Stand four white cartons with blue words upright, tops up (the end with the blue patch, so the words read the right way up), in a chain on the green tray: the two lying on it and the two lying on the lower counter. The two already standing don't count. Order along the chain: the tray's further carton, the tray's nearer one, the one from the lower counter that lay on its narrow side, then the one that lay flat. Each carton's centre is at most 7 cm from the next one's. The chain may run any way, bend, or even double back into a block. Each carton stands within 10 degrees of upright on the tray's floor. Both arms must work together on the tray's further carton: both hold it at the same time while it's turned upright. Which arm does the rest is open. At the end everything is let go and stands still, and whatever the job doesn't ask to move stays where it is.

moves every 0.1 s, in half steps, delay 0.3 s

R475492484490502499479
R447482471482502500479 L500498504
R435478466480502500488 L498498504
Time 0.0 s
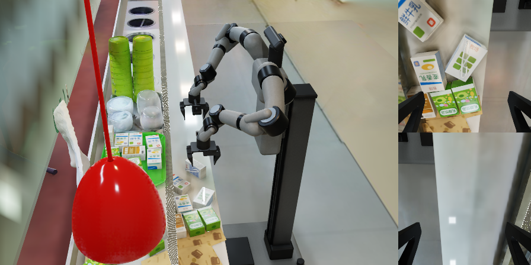C534 R491784687499600499401499488089e538698750 L501786602501600501599499510089e559698551

R447484463480502496480
R444484458478502498479e473506485
R444482458478502498488e475506486
R437478462478502500482
R432476457476500502482
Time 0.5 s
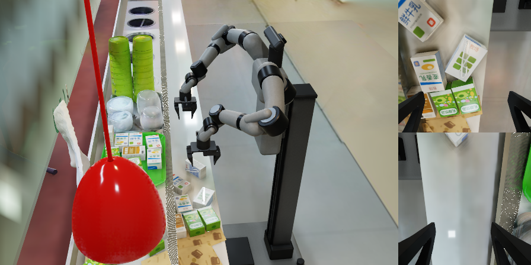C534 R479779680500599485400499491051e534701748 L501786602501600501599499510089e559698551

R445488463478502498490
R449498463478502496487
R442498460476502498486
R445498467478502498492
R449512467476500498500
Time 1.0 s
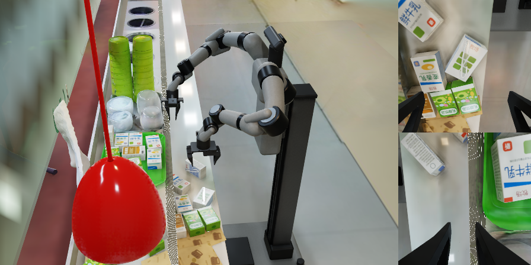C534 R464775671500594467400498494023e528705745 L501786602501600501599499510089e559698551

R447522469476500498500
R448526473478502496500
R474516481486500497500
R477510484488500501500
R475512488488500501500
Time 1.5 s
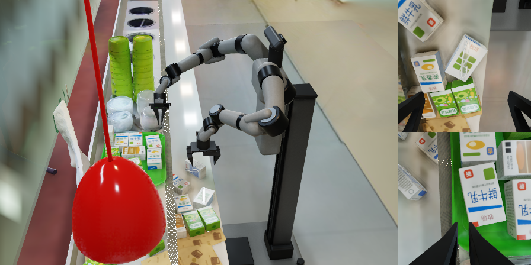C534 R450777663501586450400499497011e522715740 L501786602501600501599499510089e559698551

R471516489490502499500
R481516492492500499500
R483508492492498501500
R484506494494500501500
R486508499496500500500
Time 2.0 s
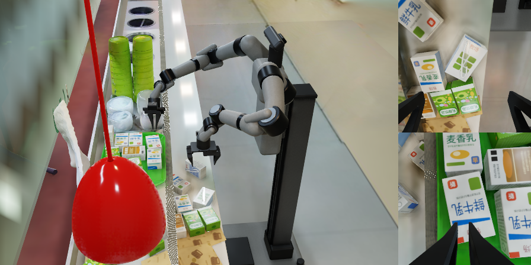C534 R444781660501581442400501499011e519721736 L501786602501600501599499510089e559698551

R486506497496500502500
R486504499496500502500
R488506499496500502500
R488506499496500502500
R492504499
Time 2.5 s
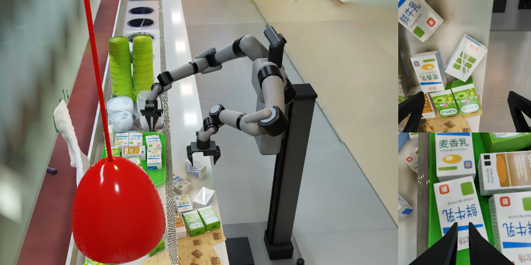C534 R441782658502579438400501499011e518724734 L501786602501600501599499510089e559698551

R496500500
R496498502
R496498502
R496498502
R496498504
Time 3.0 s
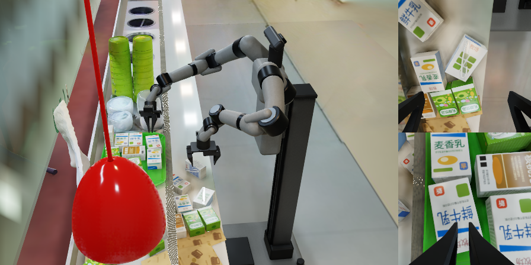C534 R440783658501578437400501499011e517726732 L501786602501600501599499510089e559698551

R496500504
hold
hold
hold
hold
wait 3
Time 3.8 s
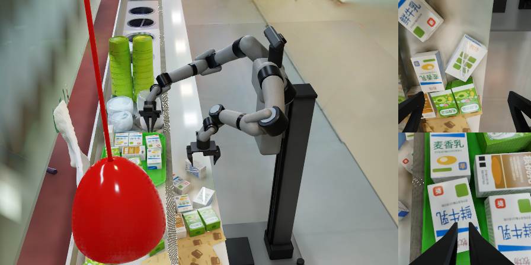C534 R440783658501577437400500499011e517726732 L501786602501600501599499510089e559698551

R500514504
R499528510
R501538512
R501538510
R498534504
R498534500
R502530500
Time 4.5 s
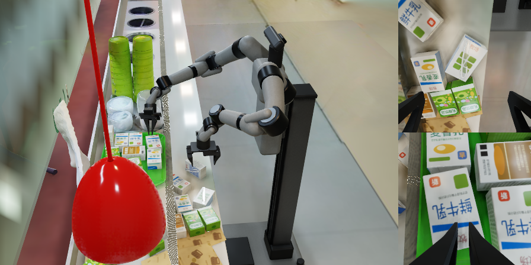C534 R440789660501578437400500499011e518728732 L501786602501600501599499510089e559698551

R507530507
R515528511
R521526512
R527524513
R529524513501500494500
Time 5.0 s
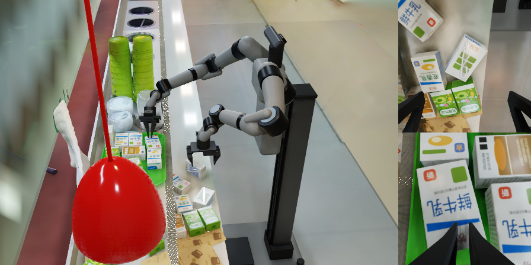C534 R438792660500576435400498498011e518730731 L501786602501600501599499510089e559698551

R527526513503502494500
R525526512503502494500
R527524513503502494500
R527526515503502492500
R523526514505502492500
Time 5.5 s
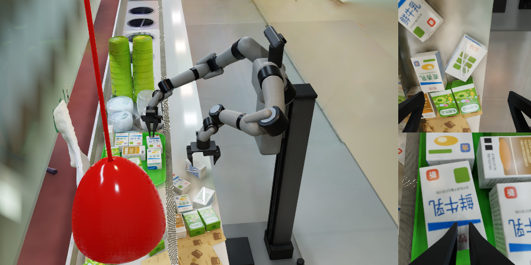C534 R441792660499576435400496498011e520730733 L501786602501600501599499510089e559698551

R519526512505502492500
R517526512505502494500
R515524509505502494500
R515524511503502494500
R515524509503502494500
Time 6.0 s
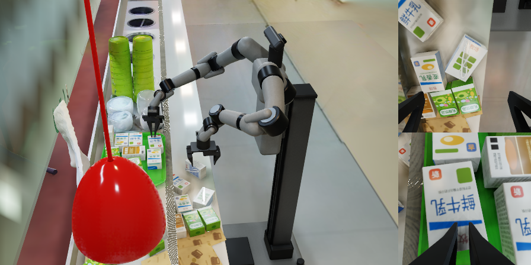C534 R442792660499575434400497498011e521730735 L501786602501600501599499510089e559698551

R515524509503502494500
R515524509505502494500
R515524511505502494500
R515524509503502494500
R515524509503502492500
R515524509503502492500
R515524511503502492500
R515524511505502494500
R515500511505502494500
R515476509503502492500
R495464514503502494500
R471456513
R445466513
R428484513
R431494507
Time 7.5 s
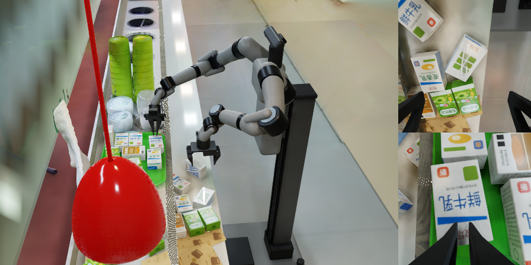C534 R444789662502577436400501498011e521728735 L501786602501600501599499510089e559698551

R456492494
R461488492
R462492498
R460492502
R470492499
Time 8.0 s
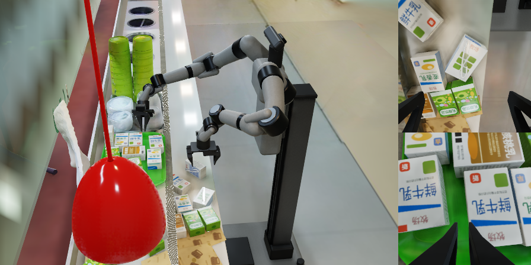C534 R430787666502577436400501499011e514728727 L501786602501600501599499510089e559698551

R476490496
R480490496
R480492498
R484492498
R486492497
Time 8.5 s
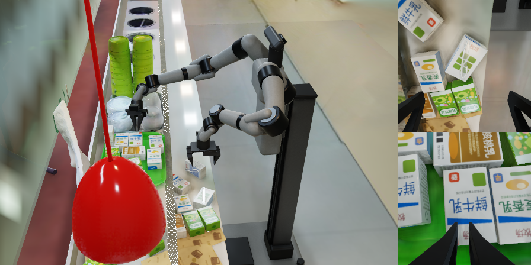C534 R422787667502577436400501499011e510728719 L501786602501600501599499510089e559698551

R486492497
R486492499
R488492497
R492490495
R496490496
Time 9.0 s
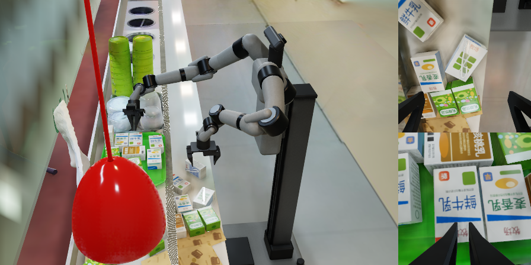C534 R419787667501577436400501499011e507727715 L501786602501600501599499510089e559698551

R496492498
R496494502
R498492498
R498492500
R496494502
R496494502
R498492500
R498492500
R496494502
R496494502
R498494500
R498508496
R501524494502502502500
R501532492
R500536498
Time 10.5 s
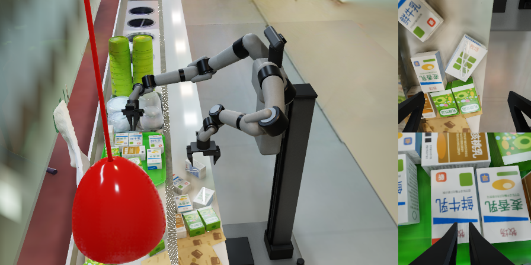C534 R418787667501577436400501499011e506726713 L501786602501600501599499510089e559698551

R500524496
R500514500
R504516504
R510516505
R516514506
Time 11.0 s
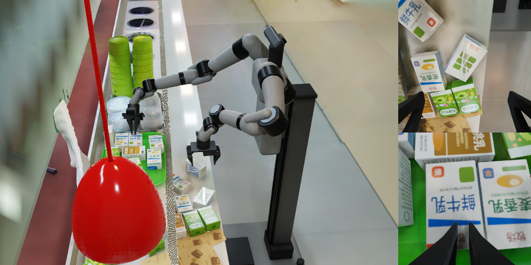C534 R418792666501577436400500499011e506728711 L501786602501600501599499510089e559698551

R515516507
R515518511
R515514511
R517516516505502494500
R515516513
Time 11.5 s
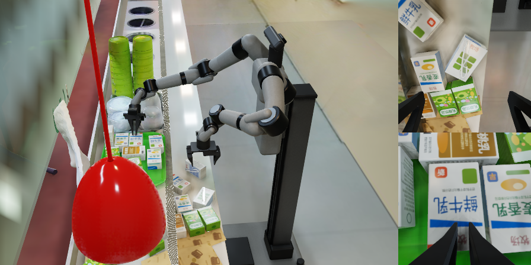C534 R420792665500576435400497498011e508729714 L501786602501600501599499510089e559698551

R515514511
R515514513
R511514513
R507516513
R505514511
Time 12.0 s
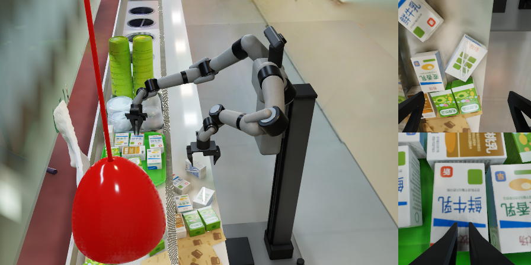C534 R422792665501577436400498497011e509730717 L501786602501600501599499510089e559698551

R505514511
R505514511
R505514511
R505514511
R505514511
R503512508
R503512508
R503512508
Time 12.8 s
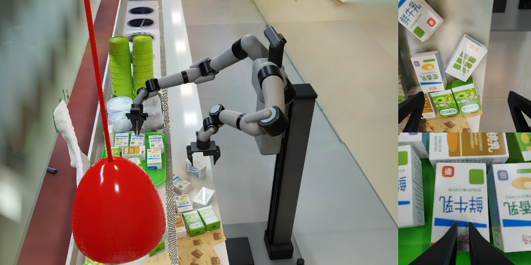C534 R423792666501577436400498497011e510730718 L501786602501600501599499510089e559698551

R503512508
R503512508
R503512508
R503510508
R503510508
R503510506
R503510506
R503510508
R501492508
R499474506
R501466492500500500540
R502460474500498502540
R497462474498498504540 Le495480508
R492468479497498506529 Le495476510
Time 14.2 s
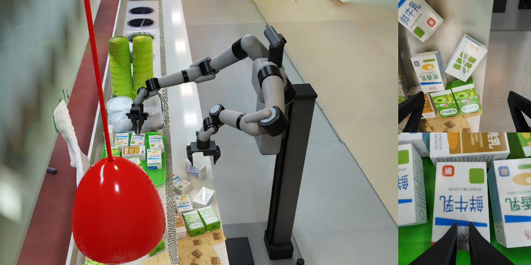C534 R424792667501578437400501499018e510729719 L501786602501600501599499510089e558698551

R487474485495498508517 L494496499
R489478485495498506506 L490494499
R489482485495496506500
R490482483497496506500
R490488483495496506500 Le495484508
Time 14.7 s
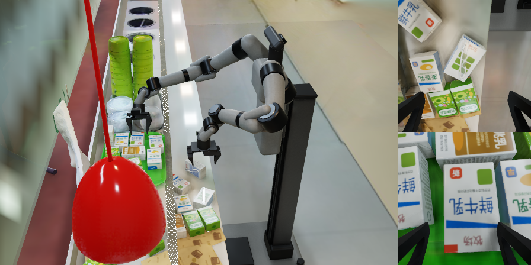C534 R425792666502578438400503500071e510729720 L501786602501600501599499510089e558695552

R490496483495498506500 Le495480510
R494506483497498506500 L494498499
R495512485 L494498499
R499516486 L498500500
R501522486
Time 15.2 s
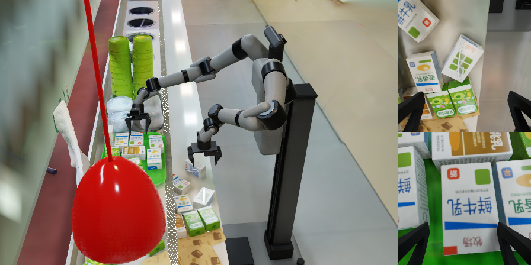C534 R424792666501578437400501500072e510729719 L502786602502600501599498510089e557694553

R505522486
R509522489 Le495484508
R511522489498496496460 Le495484508
R511520489498496496460 L496498500
R517520490501496494460 L494498499
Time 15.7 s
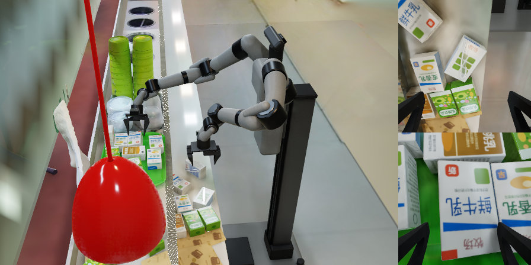C534 R422793665498577437400497499072e509730717 L501786602501600502599498510089e557693553

R521524490501498494460e502512496 L496500500
R519524494501500494462
R517524494500500496464
R515524493501500494465 L496500498
R515522491501498494465 L496500498
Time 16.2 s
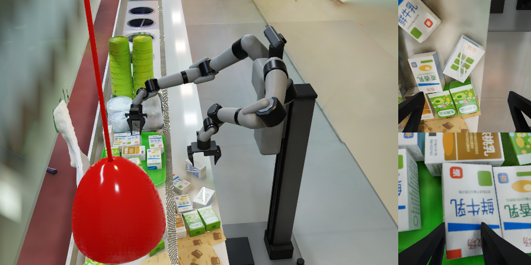C534 R422791664499577436400497498036e509730717 L502786602502600502599498510089e557691554

R515522495
R514494497
R514466497
R516446496500496502467
R511432495497496510478
R509430493494494520494 L481480512507496495500
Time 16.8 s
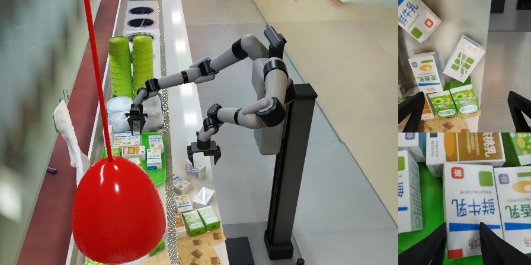C534 R423791664499577436400498499029e510729719 L502786602502600502599498510089e556691554

R510432483494492526500 L460462524515490489500
R516446479494490524500 L453454530517490488500
R522454478492490525500 L461460530517490486494e469492513
R522450478491488529500 L461458534520488484494e466494517
R522450476493488527500 L455452532517490488500
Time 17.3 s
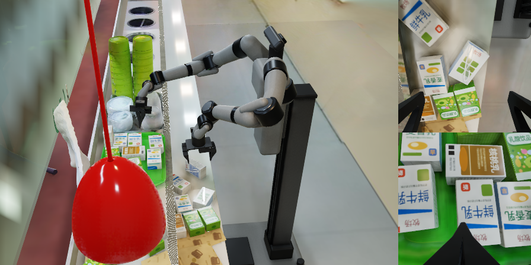C534 R428781664495577436401490495000e515726729 L495781605504600507599495514089e554691555

R522450476491488527500 L455452534517492488500
R525446472491486529500 L461458534518490484500
R527450474491488527500 L459458532517490486500
R527448474491488529500 L461458534518490484492
R527446474491486531500 L459456534518488482492
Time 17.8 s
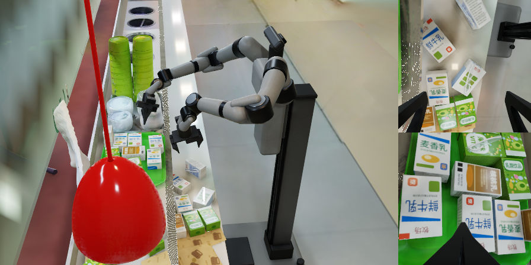C534 R434774661485572432405469489000e521725737 L484771612514596523596481522083e546691558

R526450476493486527500 L459456532517488486500
R527450474493488527500 L460454536517490486500
R529446473493488529500 L459454534520490484500
R529448473493486529500 L459454534519490486500
R529448475493486529500 L460454536517490486493
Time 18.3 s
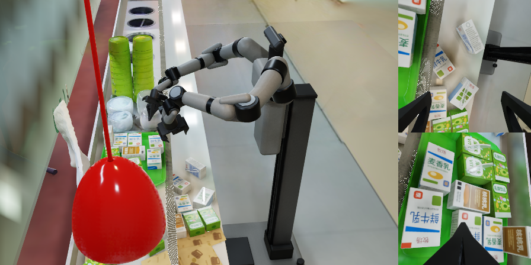C534 R440766657475564428415450484000e527722744 L472760619522590539590466528074e537693563

R529448475491486527500 L460454536518490484493
R531450473492486525500 L461454534517492488500
R518462480494490518500 L476472522511494493500
R516464481494492516500 L482478516507496493500
R518462482494492516500 L483478514509496491500e485482531
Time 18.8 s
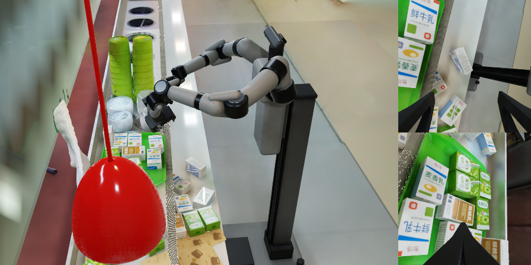C534 R446758654468555423429432480000e531719748 L461749626527579554582451530067e528693571

R520460480494490516500 L480474516509496495500e487478531
R516464481495492514500 L486476517506498497500
R514468483495492512500 L491482515507498495500
R514470481495492512500 L493488511507498495500
R512470483495494510500 L493488507504498496500
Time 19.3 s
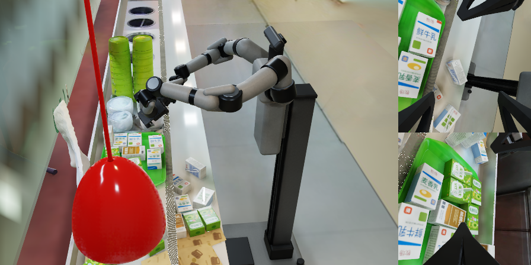C534 R449754652466551421437425479000e533718749 L455744629528574561578446531067e524691578

R512470483495494508500 L495488508e496484518
R509472485497494508500 L495488508504500496500e496482520
R509472485497494510500 L495486508
R510470483495492510500 L495490508504500496500
R509472485495494508500 L499496506
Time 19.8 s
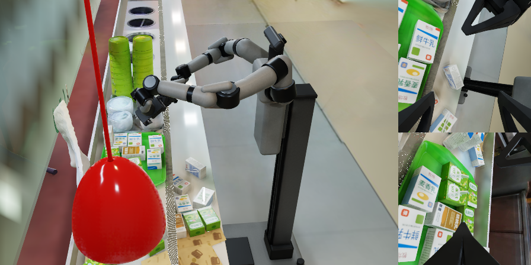C534 R451753652465548420441422479000e533717750 L452741631529572564576442531067e522690582

R507476487497494506500 L502498504
R505476486498496504500 L504498502
R505476488498496504500 L502498502
R505476486496496504500 L502498500
R505476486498494504500 L502498500
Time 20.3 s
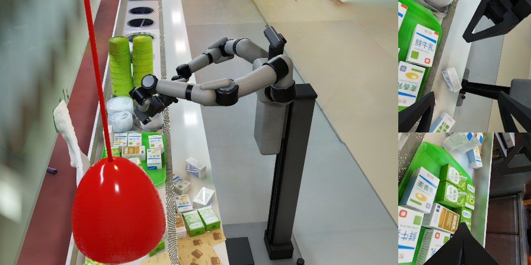C534 R451752651464547419443420478000e534717750 L451740632529570565575441530067e521689584

R505476486498494504500 L502496500
R505476486498496504500 L502498500
R505476486498496504500
R505476486498496504500
R505476486496494504500
R505476486496494504500
R503476486497496506500
R505476486498496504500
R486494497499500488514
R465510505502506474506
R451518511505510468506
R453508506503508468500
R453508504503508468500
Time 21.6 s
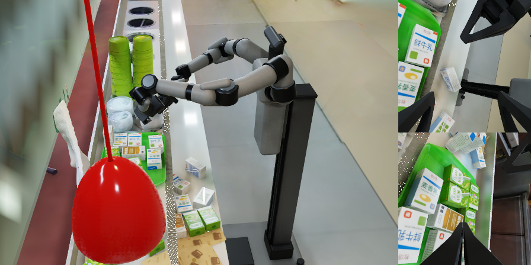C534 R450755652467551420437425478004e533718749 L452740632530570565575440530067e521689584

R449508505503510468500
R452506501503510470505
R450506501503508470505
R450508501501508470505
R448508499501510468500
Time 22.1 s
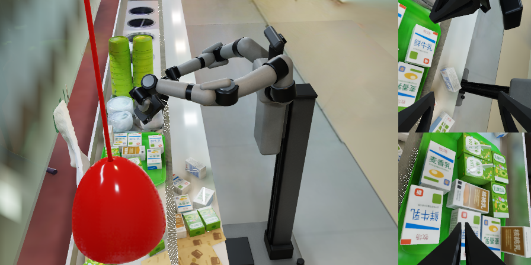C534 R439767659477566428414452483004e526722743 L452740632530570565575440530067e521689584

R450508495501508470500
R453502489500506476500
R461494484500504484500
R470490481499502490500
R474488481499500492500
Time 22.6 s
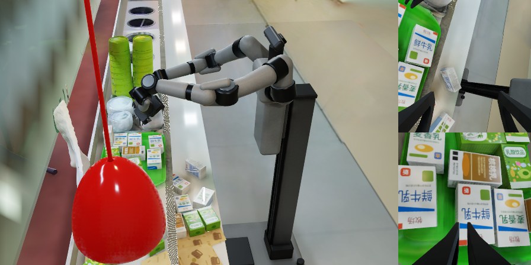C534 R428778665492575434402482492008e516726731 L452740632530570565575440530067e521689584

R475488484499500494500
R478484482498498498500
R480480478496498500500
R482476478496496500500
R484474478496496502500
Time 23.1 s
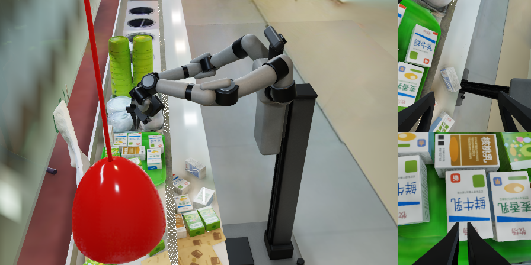C534 R422784667499577437400496497008e510726721 L452740632530570565575440530067e521689584

R484474478496496504500
R484474480498496502500
R484476482
R486470479496496504500
R488468477495496506500
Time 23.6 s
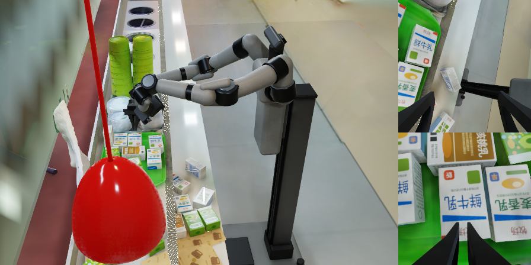C534 R420787667502578437400501499008e508726716 L452740632530570565575440530067e521689584

R490468479495496506500
R490468483495496506500
R490470483495496506500
R490470481495496506500
R490468481497496506500
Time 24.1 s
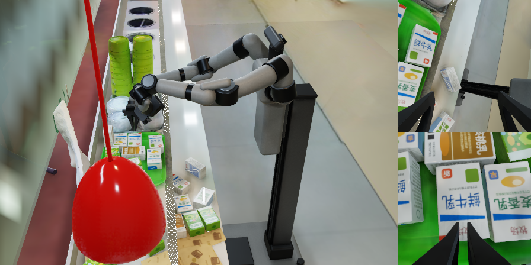C534 R420788667503578437400503499008e507726714 L452740632530570565575440530067e521689584

R490468481497496508500
R490468481495496508500
R490470483495496506500
R489472487497496506500
R489472485497496506500
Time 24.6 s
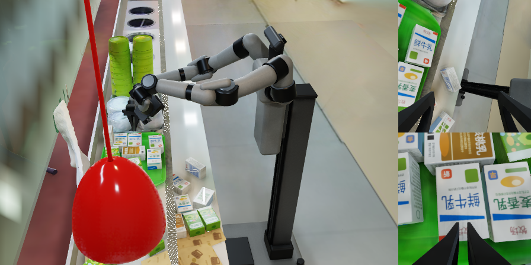C534 R420787667503578437400503499008e507726713 L452740632530570565575440530067e521689584

R490470481495496506500
R490470481495496506500
R490468481495496506500
R490468481495496508500
R486482477495494508500
